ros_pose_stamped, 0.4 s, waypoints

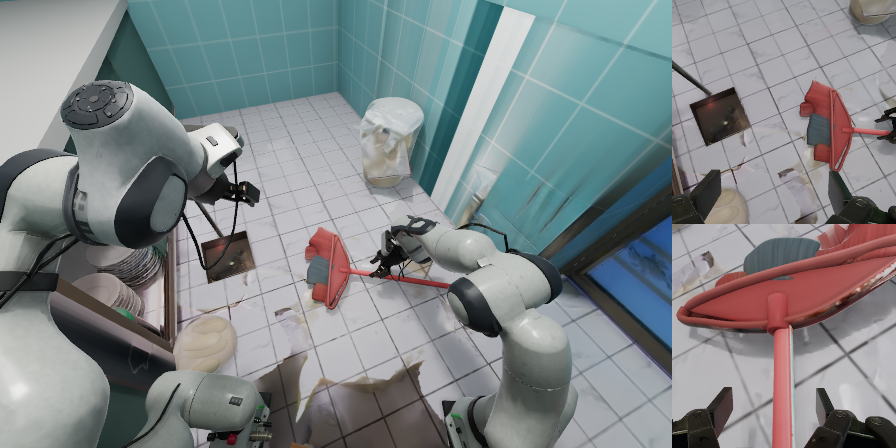R 525 -67 100, -6 65 -76, 98 -10 -16, 72. L 350 316 684, 46 -1 -89, -1 -100 0, 88. Camera -66 63 1122, 63 3 -77, 4 -100 0
right_pose: {position: {x: 0.5246, y: -0.0669, z: 0.0997}, orientation: {x: -0.712, y: -0.610, z: -0.202, w: 0.283}}
right_gripper: {position: 0.0718}
left_pose: {position: {x: 0.3496, y: 0.3158, z: 0.6839}, orientation: {x: 0.971, y: -0.006, z: 0.239, w: 0.002}}
left_gripper: {position: 0.0878}

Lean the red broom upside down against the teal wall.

right_pose: {position: {x: 0.5344, y: -0.0571, z: 0.1032}, orientation: {x: -0.704, y: -0.608, z: -0.218, w: 0.295}}
